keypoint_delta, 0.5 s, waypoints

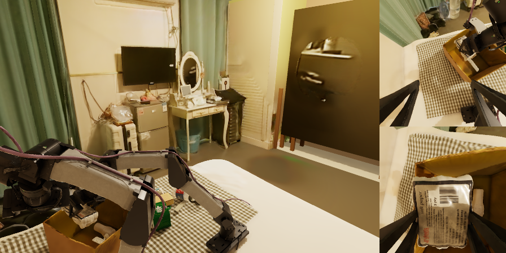R -415 587 722, -51 86 -8, 40 33 86, 71. L -414 410 530, -40 76 51, 86 13 49, 90. Camera 772, 0 32 95, 100 0 0

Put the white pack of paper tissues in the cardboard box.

R480574499509509510511501498 L500500500500500500500500500
